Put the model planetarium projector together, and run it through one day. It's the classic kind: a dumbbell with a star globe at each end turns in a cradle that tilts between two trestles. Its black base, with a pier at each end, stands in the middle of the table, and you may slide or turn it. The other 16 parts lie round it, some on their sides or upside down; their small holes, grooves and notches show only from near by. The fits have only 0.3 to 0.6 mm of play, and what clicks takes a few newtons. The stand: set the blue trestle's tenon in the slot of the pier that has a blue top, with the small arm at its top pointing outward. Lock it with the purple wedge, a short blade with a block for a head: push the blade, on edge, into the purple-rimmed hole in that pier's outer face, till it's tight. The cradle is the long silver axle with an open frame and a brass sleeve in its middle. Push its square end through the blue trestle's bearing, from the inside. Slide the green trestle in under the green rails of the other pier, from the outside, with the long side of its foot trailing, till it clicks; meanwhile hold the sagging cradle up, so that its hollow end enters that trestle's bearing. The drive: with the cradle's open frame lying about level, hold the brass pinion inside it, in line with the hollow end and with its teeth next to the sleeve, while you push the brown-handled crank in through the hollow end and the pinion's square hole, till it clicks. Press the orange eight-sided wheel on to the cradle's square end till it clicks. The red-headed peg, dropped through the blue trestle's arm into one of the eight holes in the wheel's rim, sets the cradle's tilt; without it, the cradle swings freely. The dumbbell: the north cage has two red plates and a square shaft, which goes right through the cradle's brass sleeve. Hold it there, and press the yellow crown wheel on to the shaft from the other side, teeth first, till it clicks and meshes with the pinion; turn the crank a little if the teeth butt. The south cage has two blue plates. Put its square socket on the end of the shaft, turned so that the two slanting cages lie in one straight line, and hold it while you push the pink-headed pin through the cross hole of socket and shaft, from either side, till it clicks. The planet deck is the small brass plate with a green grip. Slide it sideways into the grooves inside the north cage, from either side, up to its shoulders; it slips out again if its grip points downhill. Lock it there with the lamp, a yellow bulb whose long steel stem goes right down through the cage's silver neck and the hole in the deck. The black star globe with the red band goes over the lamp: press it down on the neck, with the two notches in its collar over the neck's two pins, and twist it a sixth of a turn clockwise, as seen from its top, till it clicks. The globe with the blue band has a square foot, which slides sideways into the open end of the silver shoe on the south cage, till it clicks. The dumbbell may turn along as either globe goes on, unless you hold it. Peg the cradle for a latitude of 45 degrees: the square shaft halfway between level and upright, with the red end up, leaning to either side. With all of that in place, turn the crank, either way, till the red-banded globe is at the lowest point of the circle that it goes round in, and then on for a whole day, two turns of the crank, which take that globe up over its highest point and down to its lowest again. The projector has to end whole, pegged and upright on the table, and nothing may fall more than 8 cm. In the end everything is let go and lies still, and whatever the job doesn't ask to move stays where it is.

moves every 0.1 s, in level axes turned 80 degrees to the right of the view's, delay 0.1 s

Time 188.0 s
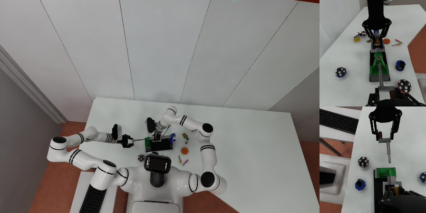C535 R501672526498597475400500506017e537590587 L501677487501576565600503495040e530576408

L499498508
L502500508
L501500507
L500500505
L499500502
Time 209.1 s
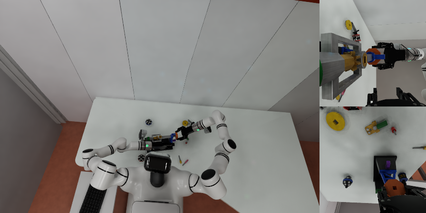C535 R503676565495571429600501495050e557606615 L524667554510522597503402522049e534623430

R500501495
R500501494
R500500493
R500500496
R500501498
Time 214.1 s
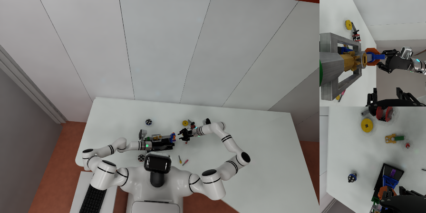C535 R506677570473581448589542520023e579608627 L524667554510522597503402522049e534623430

R506514508512493512500
R505514509512493512500
R505514509513493512500
R506514509513493512500
R506513508514493511500
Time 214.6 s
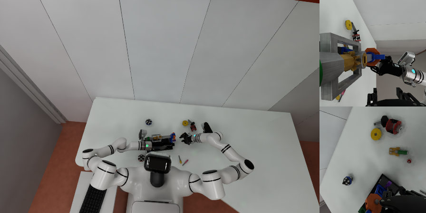C535 R508685575460584463573553542023e588611628 L524667554510522597503402522049e534623430

R506514508514493510500
R505513506514492510500
R506514506514492510500
R505513505514492509500
R505513505514493508500
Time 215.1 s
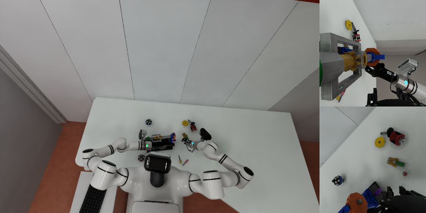C535 R511692579449584480556550566023e597617626 L524667554510522597503402522049e534623430

R505513505515493508500
R506513505516493507500
R505512505516493507500
R504511504515493507500
R505511504516494505500
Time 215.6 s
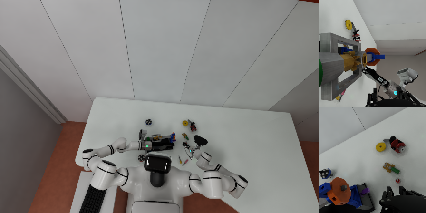C535 R514699583440580497540534585023e604625619 L524667554510522597503402522049e534623430

R504509504515495505500
R502505501509497503500
R502505502509497502500e502506493
R501505503511496503500e502506492
R501505503510496503500
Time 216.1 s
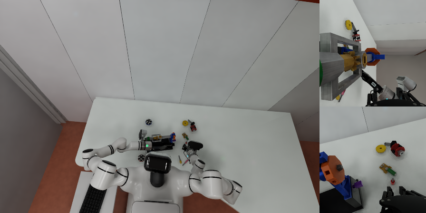C535 R516702584435575509531516594023e608630612 L524667554510522597503402522049e534623430

R500505503510497502500
R500505502511497502500
R499505501511497502500
R499503500506498501500
R499500499
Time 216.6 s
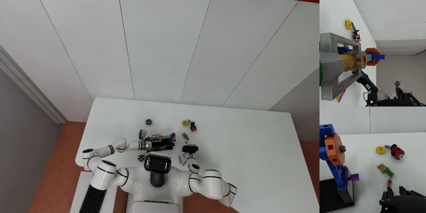C535 R516705586432571518525500597023e609633607 L524667554510522597503402522049e534623430

hold
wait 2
R493506501
R487512503
R486512503
R490507500
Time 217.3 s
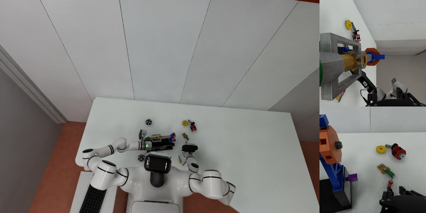C535 R512709587432571518525500597023e607634607 L524667554510522597503402522049e534623430

R492505500
R493506500
R494505500
R494504500
R494504501
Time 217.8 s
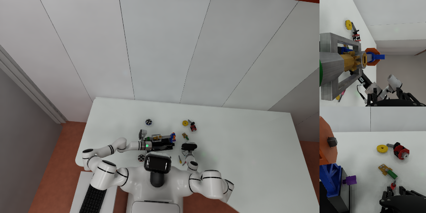C535 R509712587432571518525500597023e604635606 L524667554510522597503402522049e534623430

R495504500
R495504500
R496503500
R497501500500500500477
R498500499500500500477
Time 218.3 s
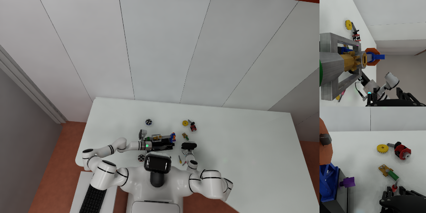C535 R507714588432571518525500597011e602635605 L524667554510522597503402522049e534623430

R499500499500500500489
R500500500500500500490
R500500500500500500490
R500500500500500500490
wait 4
R500488500
R500477500
R500478502504494499490
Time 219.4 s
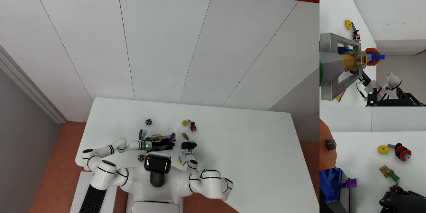C535 R507709587432571517524500597011e601634608 L524667554510522597503402522049e534623430

R503484503508488497490
R504487503510485496490
R503489504510485496490
R503491504510485497490
R504492503510484497490
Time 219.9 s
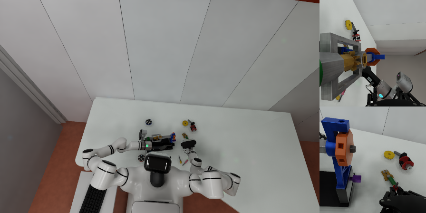C535 R509702588432573511498483599011e598627617 L524667554510522597503402522049e534623430

R504493503510484497490
R503493503510484498490
R504494502510483498490
R505494503509483498490
R504494504509484498490
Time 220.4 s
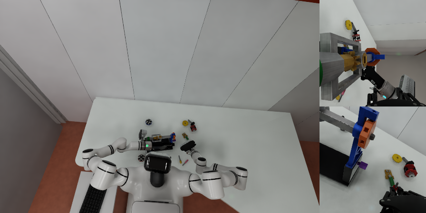C535 R511699588434575504468467589011e593617625 L524667554510522597503402522049e534623430

R504495504510484498490
R505495502510484499490
R505495502509483499490
R505495502509483499490
R505495504510484500490
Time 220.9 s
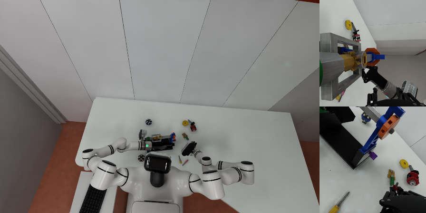C535 R514697589436576497442454568011e590606631 L524667554510522597503402522049e534623430

R505495502509483500490
R505496502509483500490
R505495503509483501490
R506496502509483501490
R506497503509483501490
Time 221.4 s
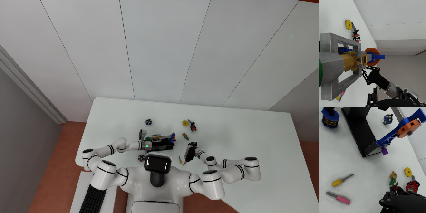C535 R518696589437577490426445538011e588597634 L524667554510522597503402522049e534623430

R506497502509483501490
R506497504509483501490
R506497503508483501490
R506498504509483502490
R507499503509483502490
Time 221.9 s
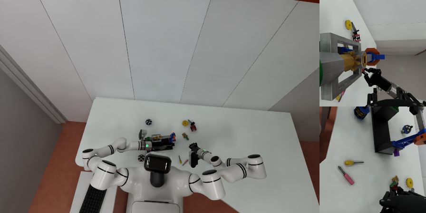C535 R521695590440578482421439504011e588590636 L524667554510522597503402522049e534623430

R508499503508484502490
R507499503508483503490
R508500504508483503490
R508500504508484503490
R508500504508483503490
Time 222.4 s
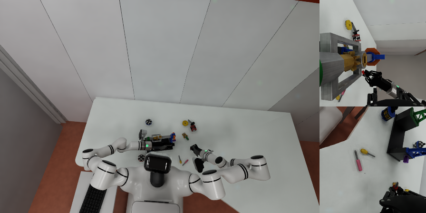C535 R524694591442578476428437470011e591586637 L524667554510522597503402522049e534623430

R508501503508483503490
R509502504508483503490
R509501502508483504490
R510502504508484504490
R511503503507484503490
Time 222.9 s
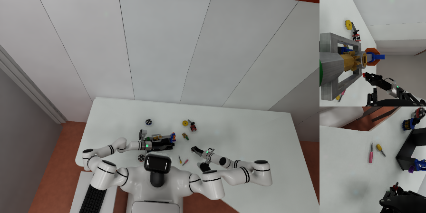C535 R527694591445577469448439441011e599587637 L524667554510522597503402522049e534623430

R512505503507484503490
R515507501507484503490
R515507500506484503490
R513506499505484504490
R512506499504485504490
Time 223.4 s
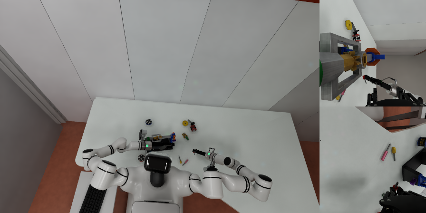C535 R531695593448577463477446419011e612595634 L524667554510522597503402522049e534623430

R512506498504485504490
R509504499505485505490
R508504499505485505490
R507504500505485506490
R507504500505485506490
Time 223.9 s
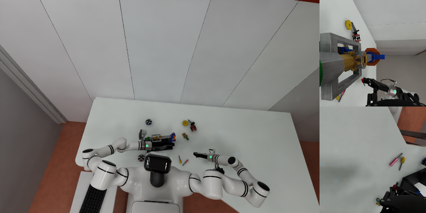C535 R535697594452576456509455411011e617602630 L524667554510522597503402522049e534623430

R508505499504485506490
R507504499504484507490
R507504498504485507490
R506504498504485507490
R505505499504484507490e494506499
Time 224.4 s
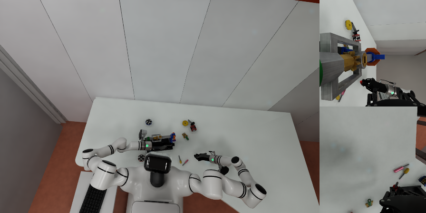C535 R538699594456575450541467415011e618607628 L524667554510522597503402522049e534623430

R504504500504484507490
R504504499504485508490
R504505499504485509490
R504506498503485508490
R503506499503485508490
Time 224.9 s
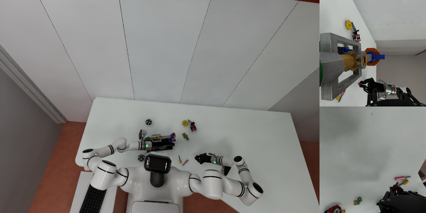C535 R541702595461573444569483429011e615611627 L524667554510522597503402522049e534623430

R503506498503485509490
R503507498503485509490
R502509498502489506490
R500509498500495503490
R500508498500497502490
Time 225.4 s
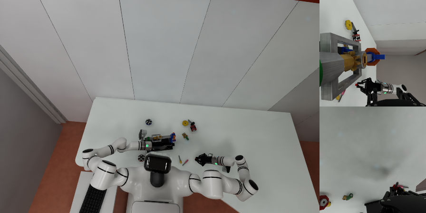C535 R542707595464571440584497446011e610616625 L524667554510522597503402522049e534623430

R499506498500497502490
R500506498500497502490
R500506499500498502490
R500506499500498501490
R500503498
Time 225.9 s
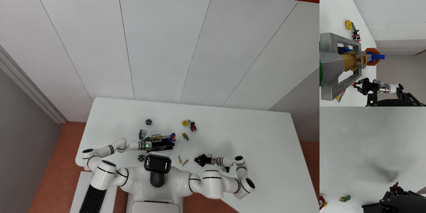C535 R542710595464571439586500449011e608618624 L524667554510522597503402522049e534623430

R500501498
hold
hold
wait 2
R500502499500499500490
R500504499
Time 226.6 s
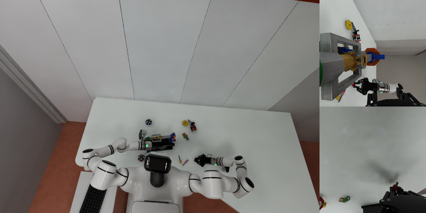C535 R542711595465570438587500450011e606619624 L524667554510522597503402522049e534623430

R500505498500499500490
R500506498
R500504498
R500503499
R500503500
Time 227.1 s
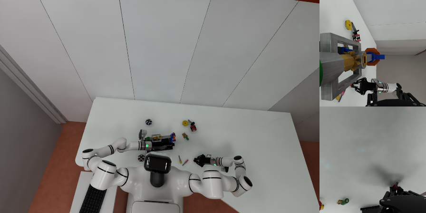C535 R542713594465570438587500451011e605620623 L524667554510522597503402522049e534623430

R500502500
R500500500
hold
hold
hold
